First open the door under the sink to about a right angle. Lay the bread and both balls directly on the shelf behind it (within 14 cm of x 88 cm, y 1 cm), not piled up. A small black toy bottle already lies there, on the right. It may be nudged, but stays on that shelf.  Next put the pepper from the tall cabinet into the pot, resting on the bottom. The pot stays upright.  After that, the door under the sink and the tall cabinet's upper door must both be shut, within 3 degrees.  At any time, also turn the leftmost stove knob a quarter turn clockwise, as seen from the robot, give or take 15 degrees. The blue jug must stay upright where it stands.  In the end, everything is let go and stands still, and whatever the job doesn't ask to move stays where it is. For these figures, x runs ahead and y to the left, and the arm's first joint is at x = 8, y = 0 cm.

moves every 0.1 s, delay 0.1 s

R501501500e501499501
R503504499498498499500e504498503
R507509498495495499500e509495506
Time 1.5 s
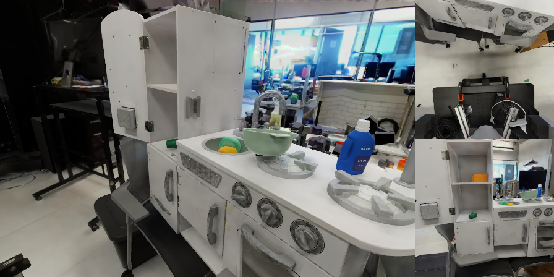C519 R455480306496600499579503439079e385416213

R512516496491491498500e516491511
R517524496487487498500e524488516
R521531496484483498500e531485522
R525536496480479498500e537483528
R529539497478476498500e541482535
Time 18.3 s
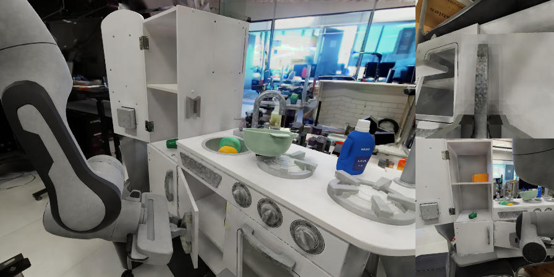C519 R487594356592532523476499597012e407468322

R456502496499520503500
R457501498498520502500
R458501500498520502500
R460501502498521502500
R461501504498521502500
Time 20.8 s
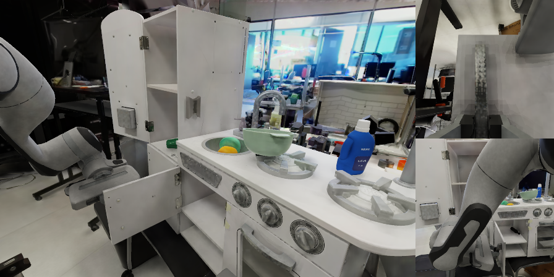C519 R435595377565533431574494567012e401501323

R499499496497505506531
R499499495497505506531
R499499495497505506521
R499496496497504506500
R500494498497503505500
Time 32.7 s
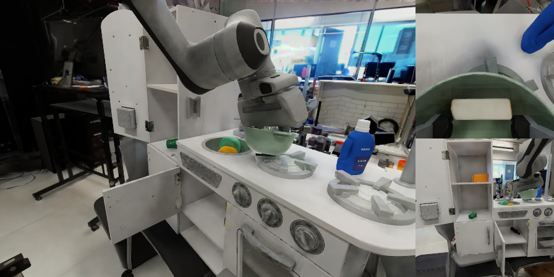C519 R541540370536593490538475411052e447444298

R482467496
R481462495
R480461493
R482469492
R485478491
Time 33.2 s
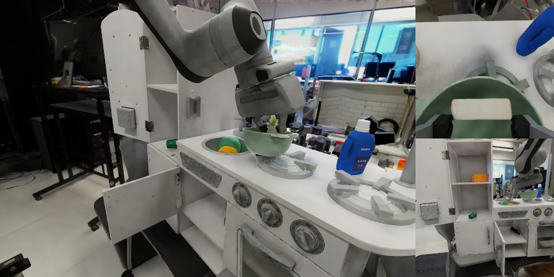C519 R539533371537592489538474411052e445441297

R487485491
R489489492
R490491493
R492494495
R495497497
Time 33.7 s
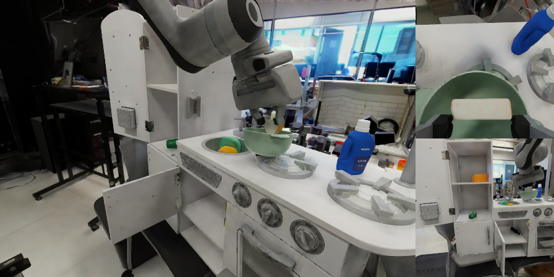C519 R536528370536593489538475411052e442437295

R498500498
hold
R502502501
R503502503
R503501503
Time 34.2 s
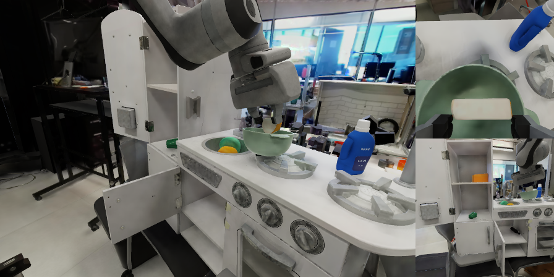C519 R535528368536593489538475411052e441436294

R503501503
R502501503
R502502502
R502502502
R502502502
R502502502
R502501502
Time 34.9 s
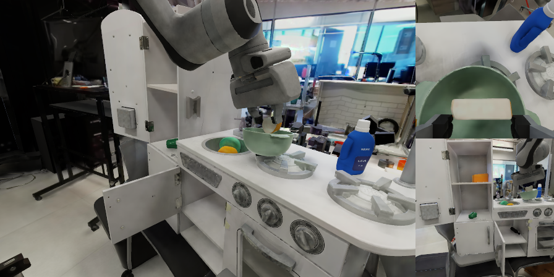C519 R535528368536593490538475411052e441436294

R502501502
R502500502
R502499501
hold
hold
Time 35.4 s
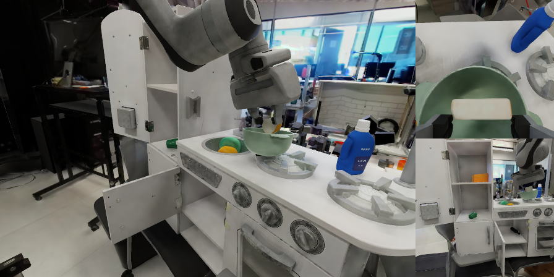C519 R535528369536593490538475411052e442436294

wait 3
R494492501501500500500
R489483502502500500500
R474472502506500501500
R459462502510499501500
R436464498516498503500
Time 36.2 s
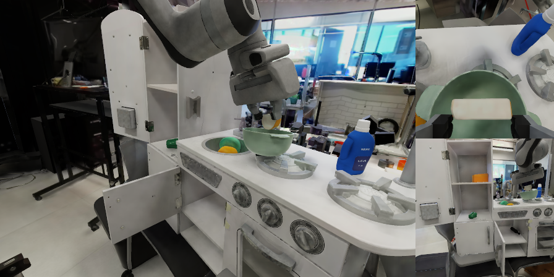C519 R534524371537592492538477410052e440434293

R418469492519498505500
R409492483518498508500
R407512476516499510500
R414537472511500511500
R421555470508500511500
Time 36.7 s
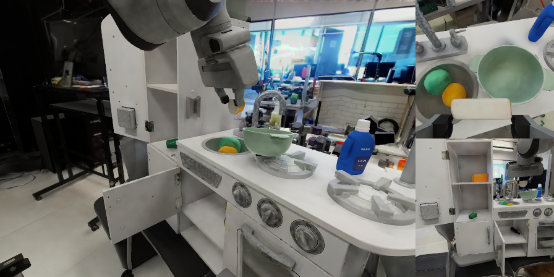C519 R511520373534593511541496409052e431423284

R434568473506501510500
R444574477505502509500
R456576482505503507500
R465578488505504505500
R473582495506505503500
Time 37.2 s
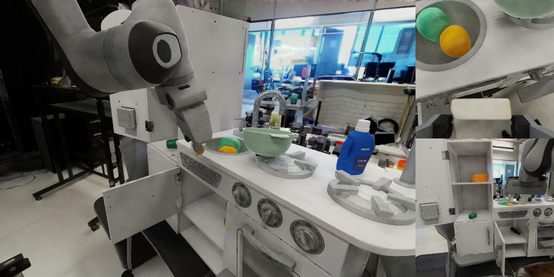C519 R489548365524596517540506409052e431426288

R478587499507506501500
R486590505509507499500
R493592509510507496500
R503586516510506493500
R511581522511505491500
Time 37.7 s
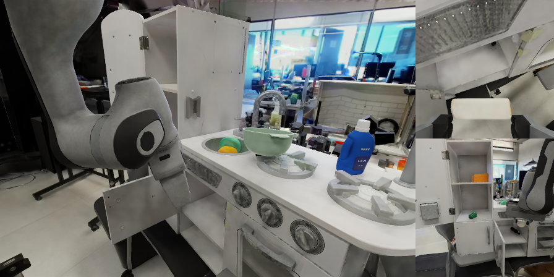C519 R483577365525594524534514407052e434443304

R519571529511504489500
R525563533511503487500
R532551538511501485500
R536541542511500483500
R538531544511498482500
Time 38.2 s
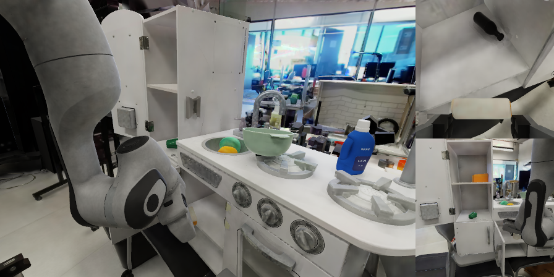C519 R489601373538586533534521408052e431472318

R539524544510498482500
R536518540509497484500
R532515535508497486500
R529513530507497489500
R527511526506498490500
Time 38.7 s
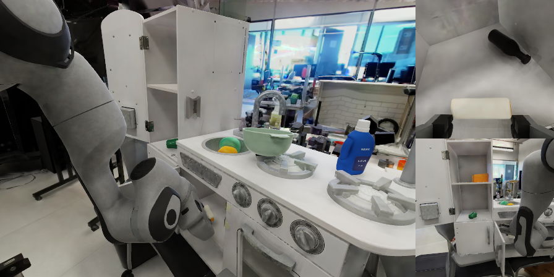C519 R501609386551575542541522411052e427494322

R524511522505499492500
R521511518503500494500
R516511514502500496500
R514510511502501497500
R511507507
